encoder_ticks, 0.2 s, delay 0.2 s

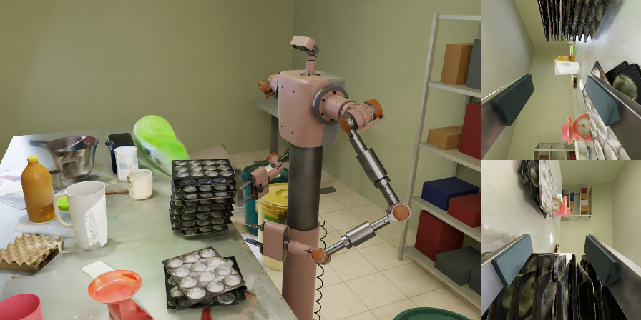R joints 67 -96 -116 -96 -61 -5 -43, 313 -11 207, 87 48 -15, 14 4 99, 61. L joints -68 -57 111 -88 23 -45 54, 412 311 195, 62 -78 2, 3 0 -100, 62. Camera 949 1675 1035, -32 -88 -34, -94 35 0
2815,952,734,958,1351,1987,1562,61,1280,1395,3316,1041,2309,1531,2667,62

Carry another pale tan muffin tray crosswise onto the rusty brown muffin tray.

3021,885,675,1146,1436,2088,1533,70,1222,1415,3278,1236,2254,1397,2668,70
